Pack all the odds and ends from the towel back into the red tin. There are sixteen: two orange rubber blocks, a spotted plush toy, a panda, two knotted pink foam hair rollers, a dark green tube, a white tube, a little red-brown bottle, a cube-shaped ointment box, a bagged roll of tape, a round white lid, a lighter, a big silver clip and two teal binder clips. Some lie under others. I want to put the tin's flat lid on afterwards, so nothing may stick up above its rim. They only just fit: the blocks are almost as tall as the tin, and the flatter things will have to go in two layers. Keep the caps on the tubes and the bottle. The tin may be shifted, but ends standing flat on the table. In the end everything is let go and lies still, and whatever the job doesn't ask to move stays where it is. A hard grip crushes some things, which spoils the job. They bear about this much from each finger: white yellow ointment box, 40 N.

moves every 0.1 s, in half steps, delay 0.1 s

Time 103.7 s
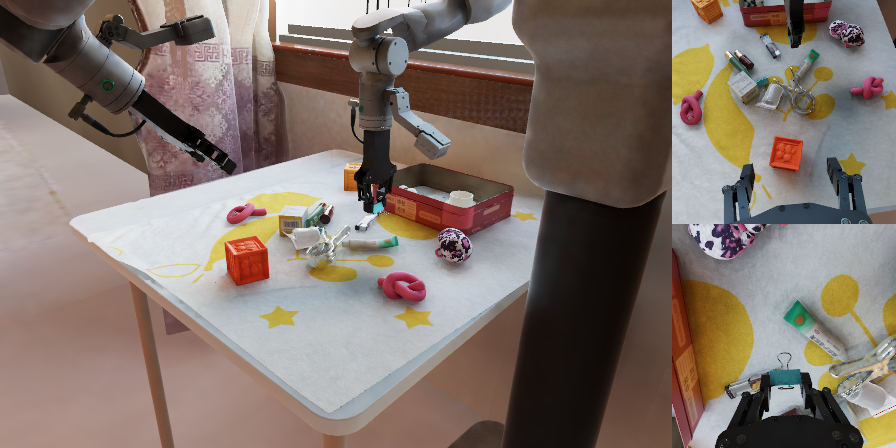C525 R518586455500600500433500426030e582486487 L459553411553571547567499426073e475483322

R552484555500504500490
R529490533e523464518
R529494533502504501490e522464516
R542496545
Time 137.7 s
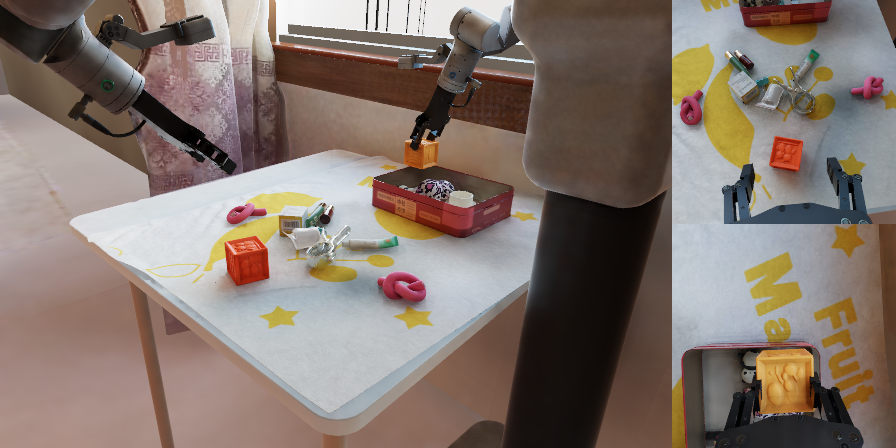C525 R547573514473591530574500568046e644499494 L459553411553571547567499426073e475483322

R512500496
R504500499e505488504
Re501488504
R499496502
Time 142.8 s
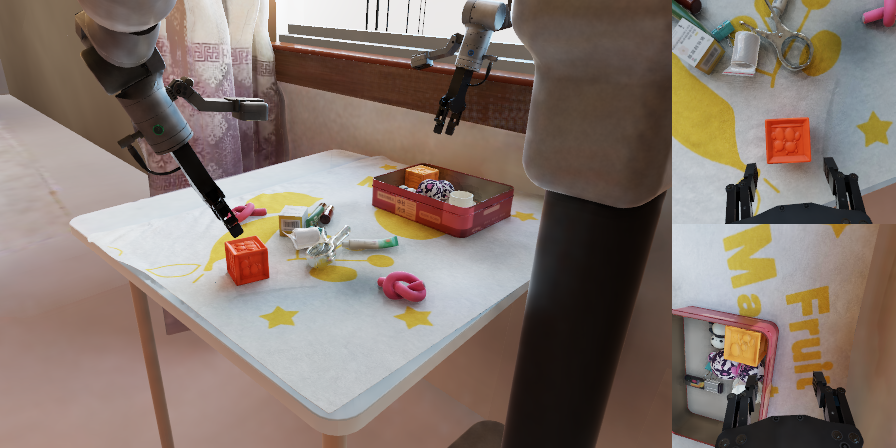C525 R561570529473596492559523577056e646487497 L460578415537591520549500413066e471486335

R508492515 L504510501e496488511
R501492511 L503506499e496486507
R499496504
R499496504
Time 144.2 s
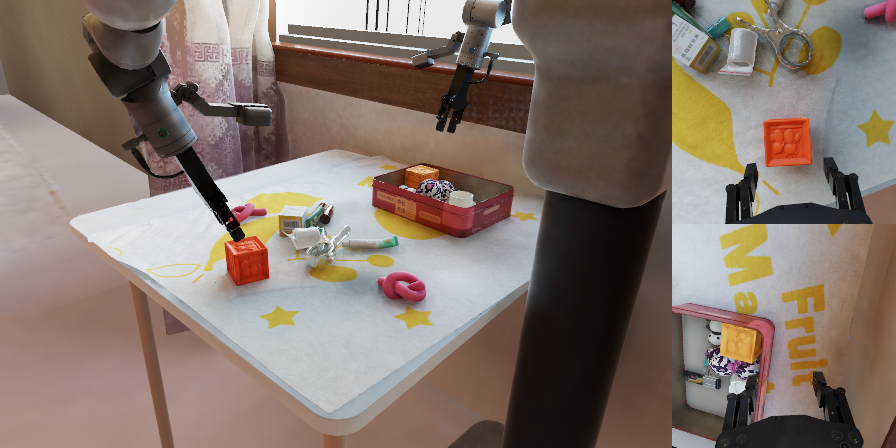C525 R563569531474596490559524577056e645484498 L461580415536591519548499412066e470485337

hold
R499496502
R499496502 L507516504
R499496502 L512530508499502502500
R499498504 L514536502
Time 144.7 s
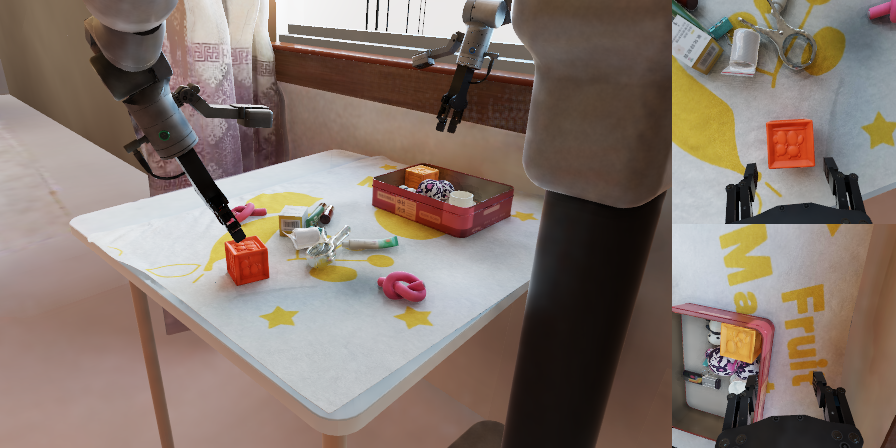C525 R563569531474596490559524577056e645484498 L461582416536591520548500412066e470485338

R499498504 L509526499
R499498504 L507520498
L506520500
L506518500
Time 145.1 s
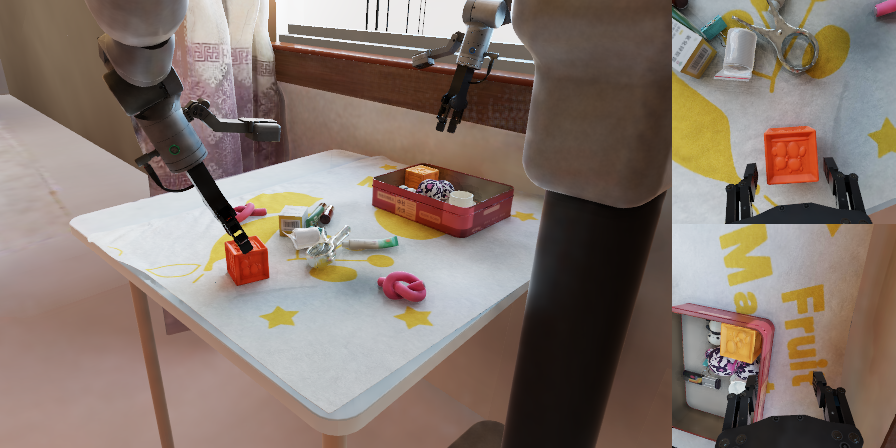C525 R563569531474596490559524577056e645484498 L463587417536591519547500412066e470487340

L507516498
L507516498
L505518497
L504514499
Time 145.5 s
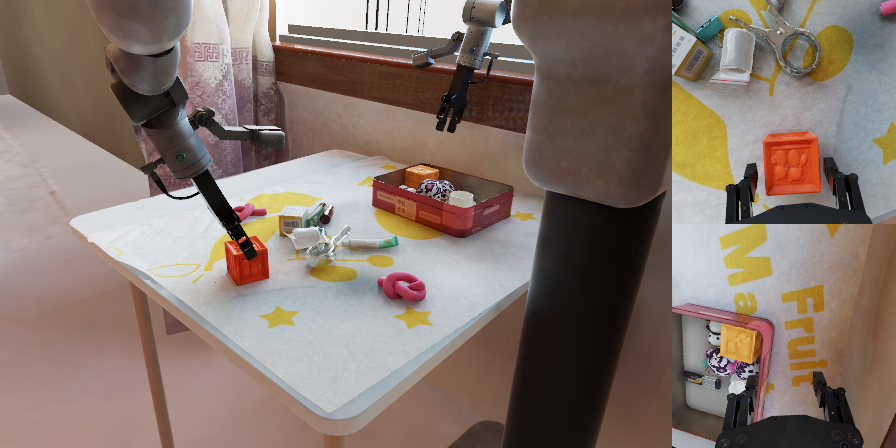C525 R563569531474596490559524577056e645484498 L465589417536591519547500412066e470487341

L503510499500500500492e498494508
L501506496500500500492e498492508
L499502497498502499484
L500500500500500500484
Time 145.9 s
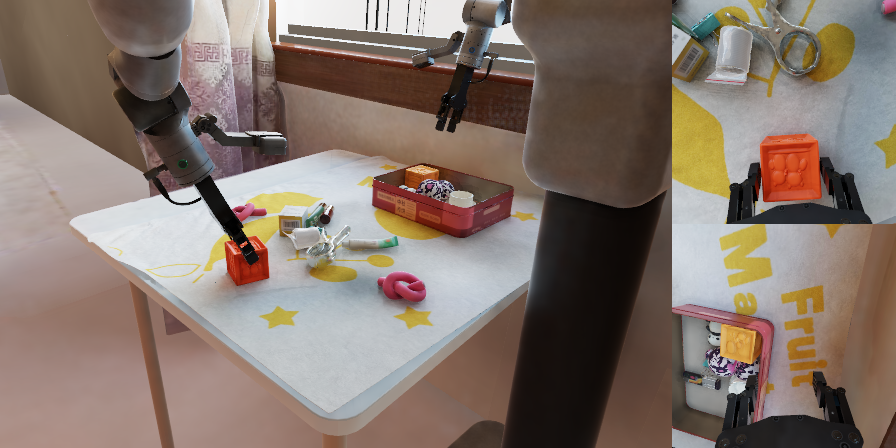C525 R563569531474596491559524577056e645484498 L465591417536591519547499412057e469487342

L500500500500500500484
L501500498500500500484
L501500498500500500486
L501500498500500500487
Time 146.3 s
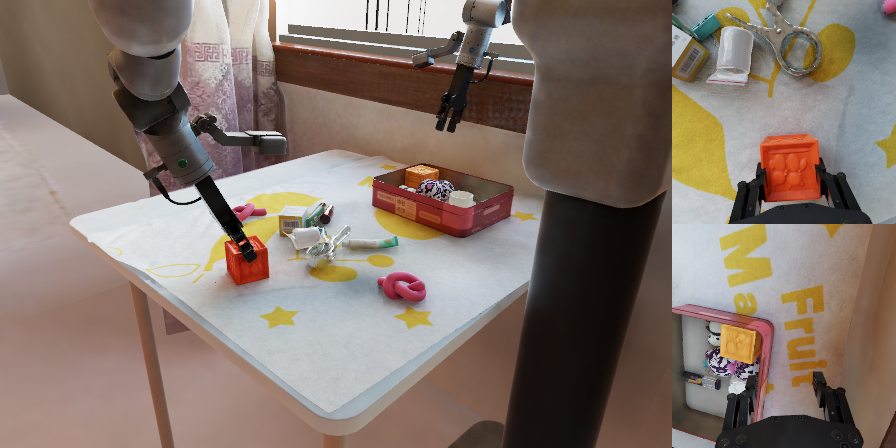C525 R563569531474596491559524577056e645484498 L465591418536591519547500412046e469487342

L501500498500500500492
L501476498498500499492
L501450498498500499492
L513422513502496501490
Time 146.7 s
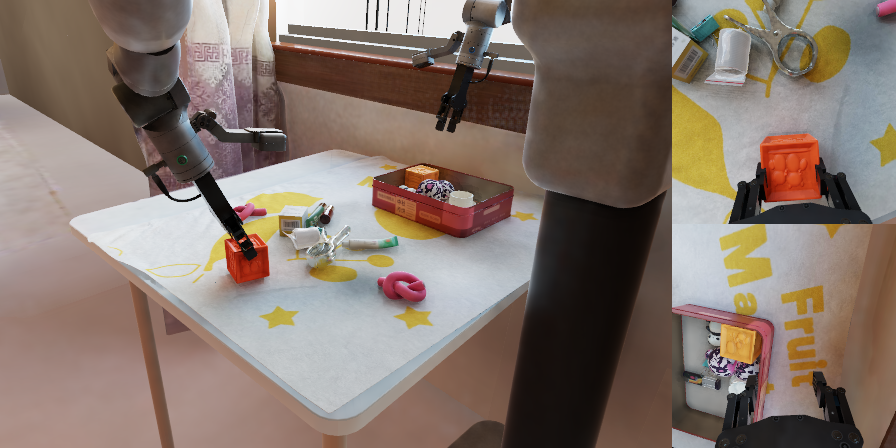C525 R563569531474596491559524577056e645484498 L465588417537591518547498412046e469486341

L527410519
L547436530502498501490
L557468538501498503490
L565484538500498500490
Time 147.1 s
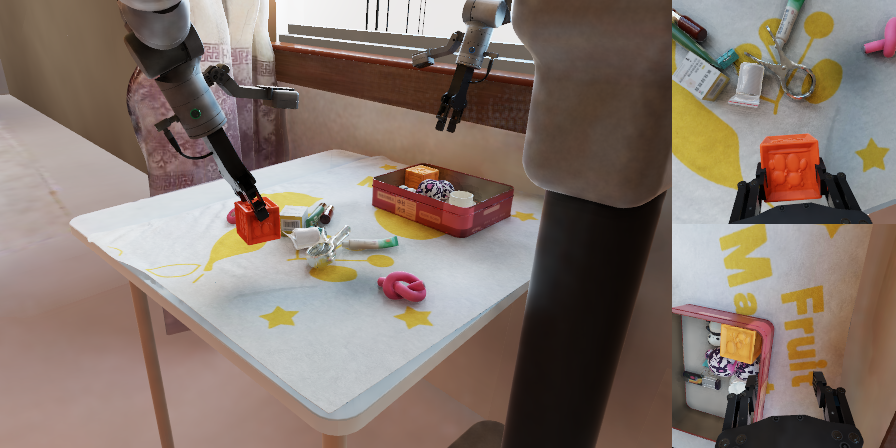C525 R563569531474596491559524577056e645484498 L471575421535592519550499414046e470482337

L541490524
L541496524
L553498532500496500490
L570498538
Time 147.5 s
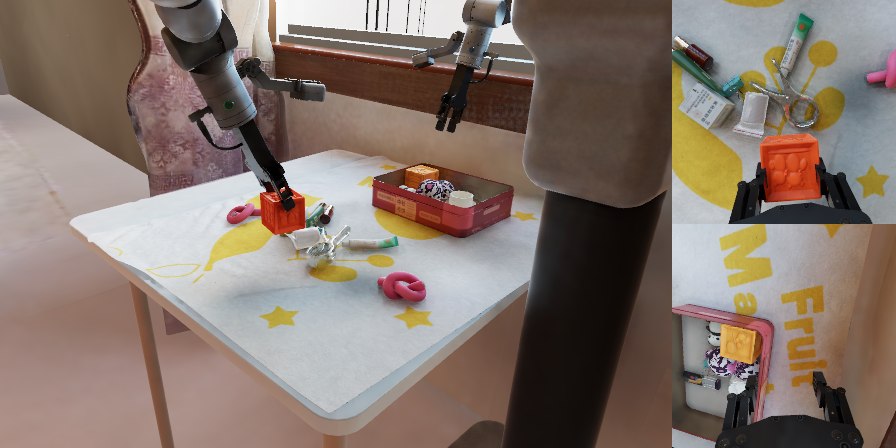C525 R563569531474596491559524577056e645484498 L481573427534592520552499415046e469482340

L544500521
L543500523500500500490
L553500530
L570500536500498500490
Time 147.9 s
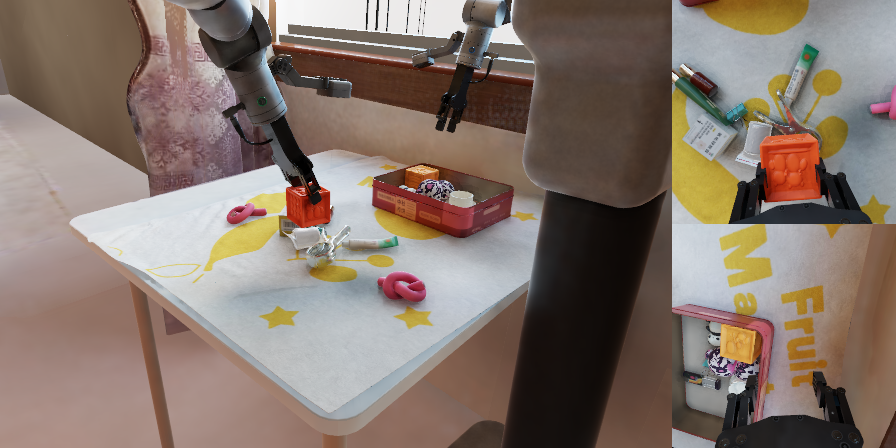C525 R563569531474596491559524577056e645484498 L491573433534592521554500416046e468483344

L545500523
L546500521
L553500530500498500490
L568500535
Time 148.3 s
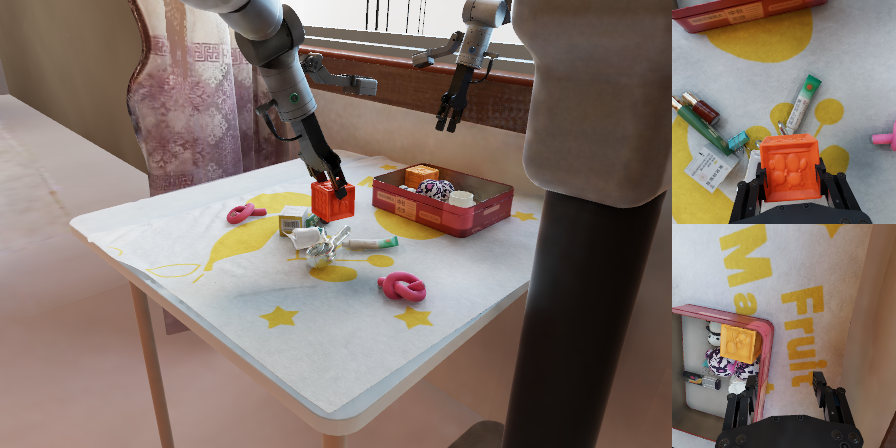C525 R563569531474596491559524577056e645484498 L501573439533592522555500417046e468484350

L544500521
L546500521499498497490
L555500531
L568500537500498500490
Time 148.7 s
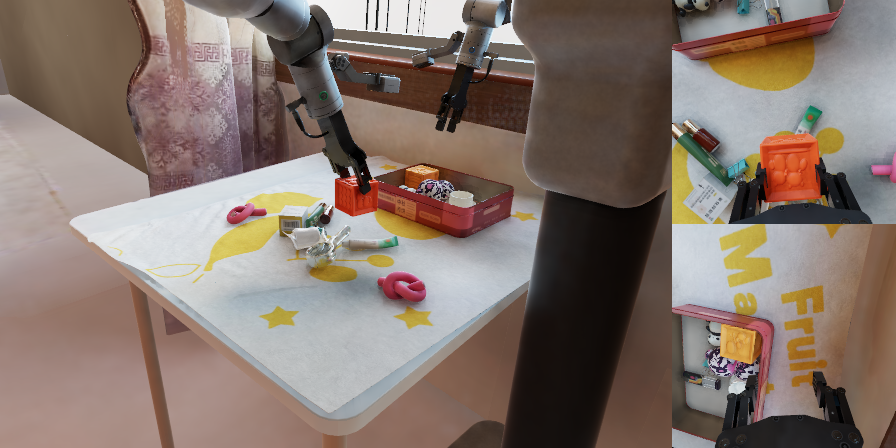C525 R563569531474596491559524577056e645484498 L511573445533592522557499418046e468487357

L543500523e508526528
L546500521e510528528
L556500529501498498490
L568500537
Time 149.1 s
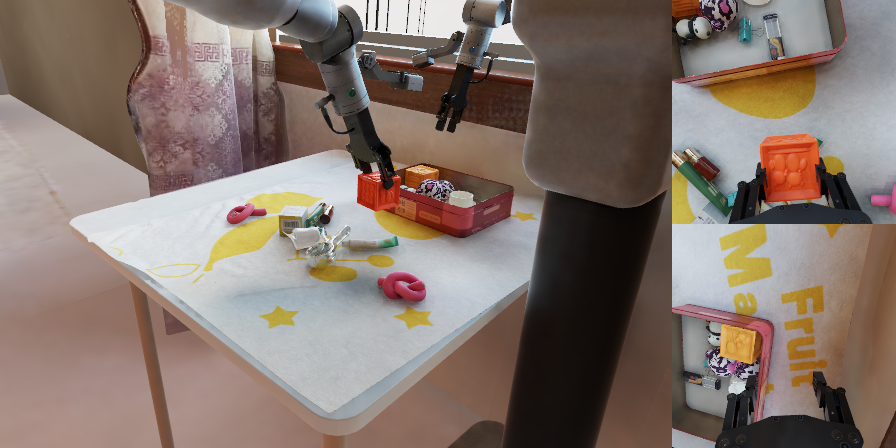C525 R563569531474596491559524577056e645484498 L521573451532592522558500419046e470492365

L541500522500498500490
L543500523
L555500531498496499490
L568500535
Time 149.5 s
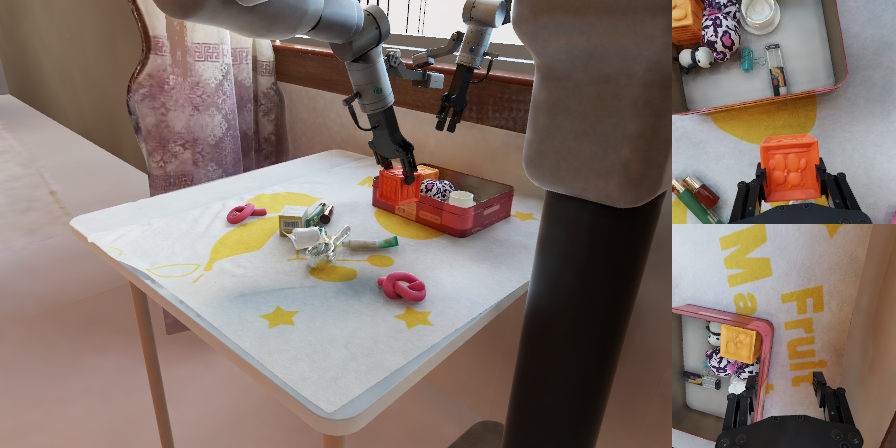C525 R563569531474596491559524577056e645484498 L532573457532592523560499420046e473496374

L541500522
L541500522501498498490
L551500531
L568500535500498500490e533512559
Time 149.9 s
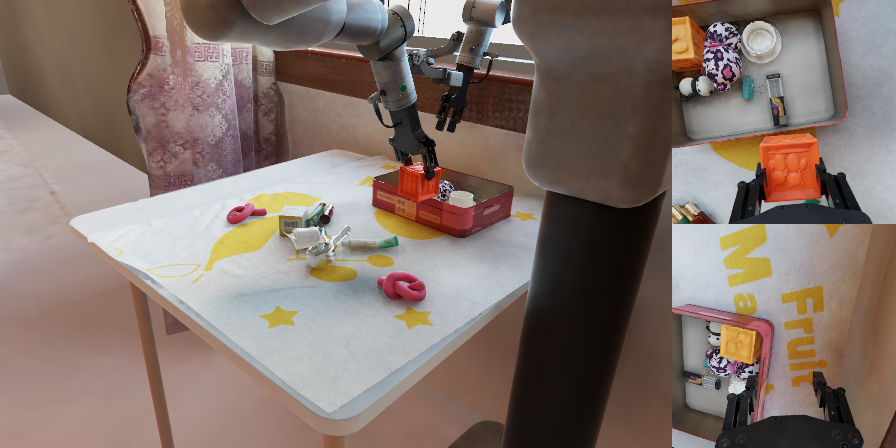C525 R563569531474596491559524577056e645484498 L542573463532592524561499421046e478500383

L543500523e520496540
L539500523500498500490
L548502533
L566500536498498499490
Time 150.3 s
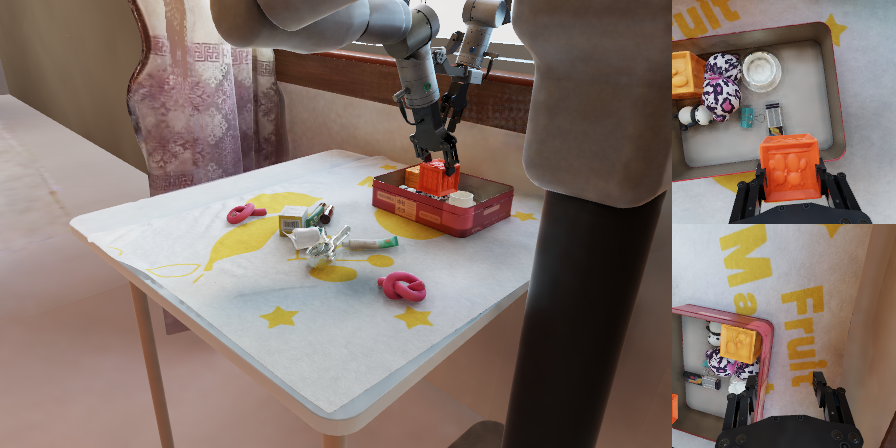C525 R563569531474596491559524577056e645484498 L552573469531592524562500422046e484502391

L541500522
L543500523501498498490e524494535
L551502531500496500490e534492543
L556498535
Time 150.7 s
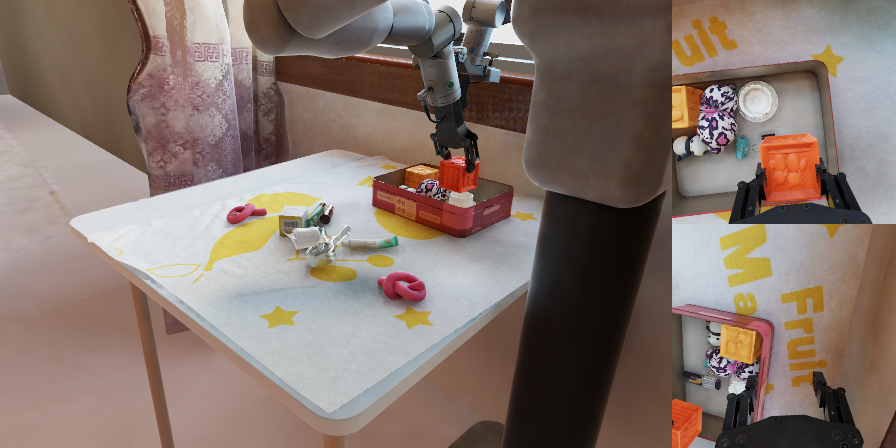C525 R563569531474596491559524577056e645484498 L561573474531592524564499423046e490504398

L539500521500498500490
L534500518
L532502517e522482528
L532500517500498500490e520474530
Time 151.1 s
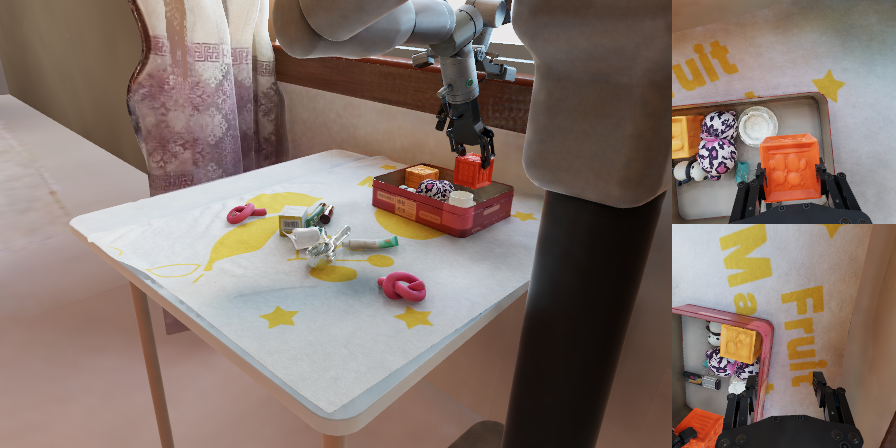C525 R563569531474596491559524577056e645484498 L570573479531592525565499424046e497505405

L515500518
L517500512
L516500509
L513500506e507472517
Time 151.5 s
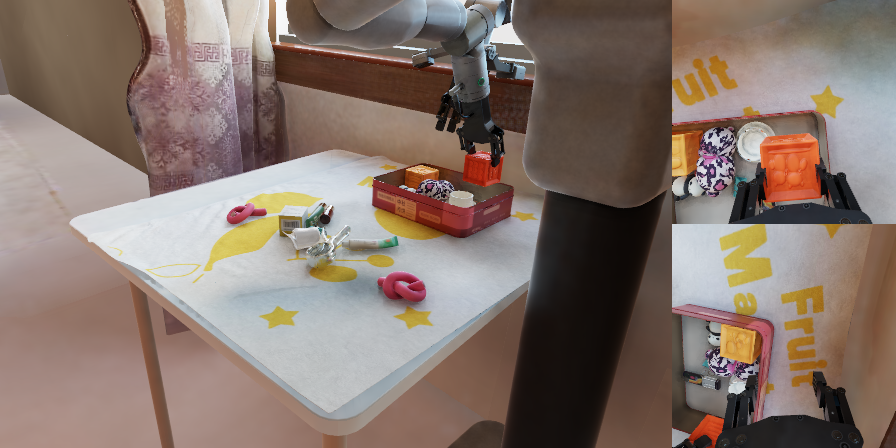C525 R563569531474596491559524577056e645484498 L574573482530592526565500424046e500501409

L513502506498498499490e506466519
L504500512
L510500509
L507500504
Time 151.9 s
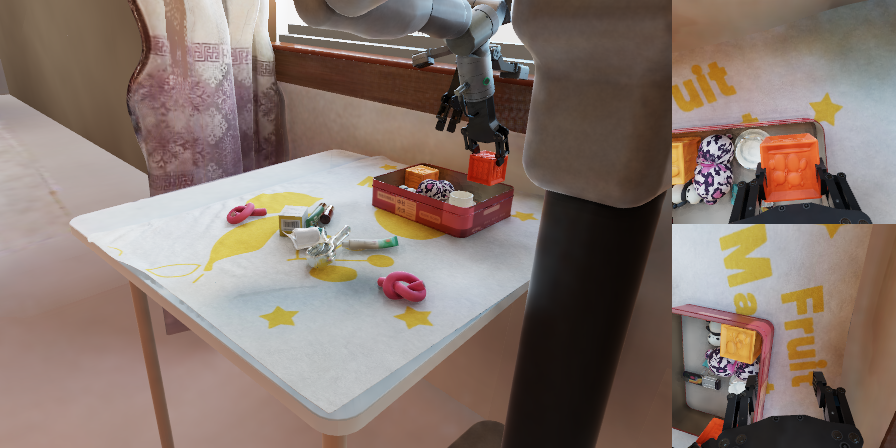C525 R563569531474596491559524577056e645484498 L576573483530592525566499425046e502498412

Le500482506
Le498482506
L497500503
hold
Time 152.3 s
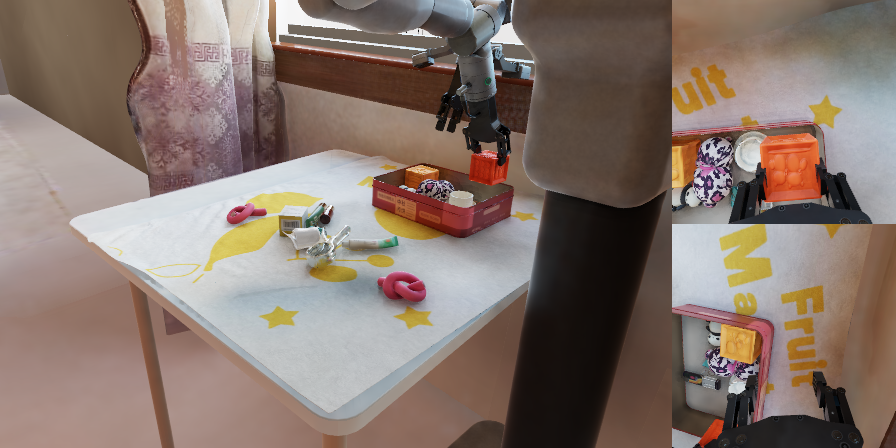C525 R563569531474596491559524577056e645484498 L577573483530592525566499425046e503496413

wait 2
L504506499501500503490
L509512497
L511530493
L504542495e511500506
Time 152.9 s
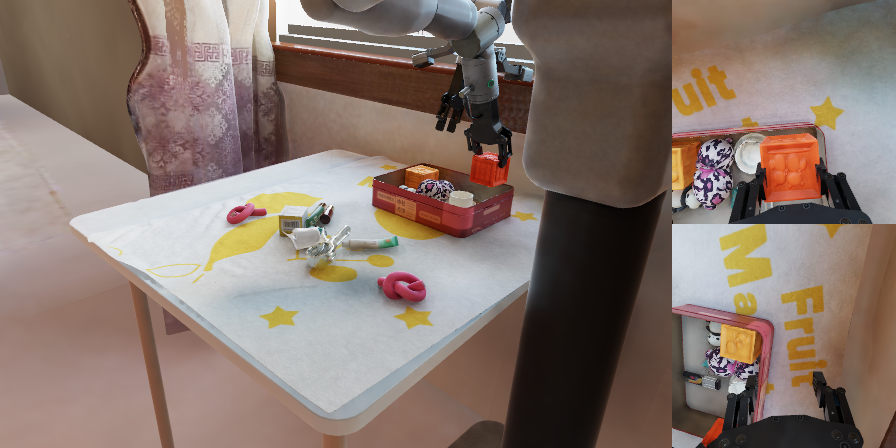C525 R563569531474596491559524577056e645484498 L578575484529592526566501425046e504496414

L499532497e506492506
L497526501
L503524503
L505520497
